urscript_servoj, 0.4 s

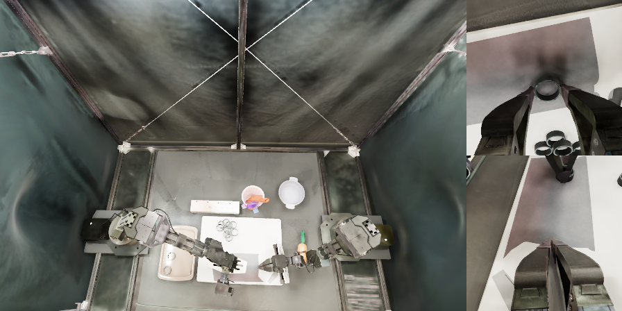R joints 30 19 62 24 -52 -4, -133 -103 17, -13 86 -48, 99 15 -1, 0. L joints -17 29 1 2 63 79, -122 38 21, 2 3 -100, 14 99 4, 30. Camera -219 15 1234, 45 1 -89, 2 -100 0
servoj([0.5159, 0.3257, 1.0735, 0.4218, -0.9077, -0.0650]) # right
rq_move(255) # right
servoj([-0.3036, 0.5031, 0.0175, 0.0300, 1.0938, 1.3839]) # left
rq_move(137) # left

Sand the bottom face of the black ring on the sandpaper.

servoj([0.5176, 0.3260, 1.0764, 0.4136, -0.8873, -0.0739]) # right
servoj([-0.2840, 0.6276, -0.2117, 0.0224, 1.1916, 1.4031]) # left
rq_move(199) # left
